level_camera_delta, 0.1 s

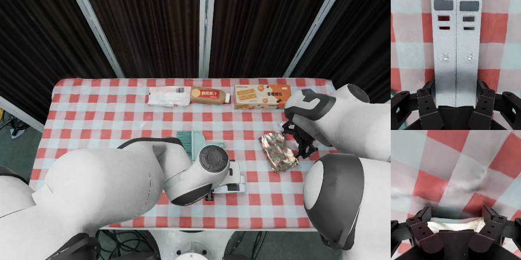R 347 879 302, -25 96 -12, 42 0 -91, 78. L 38 877 158, 0 100 0, 1 0 -100, 56. Camera 897, -1 92 39, 100 1 0

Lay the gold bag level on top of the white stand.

R500500500500500500501 L500500500500500500522
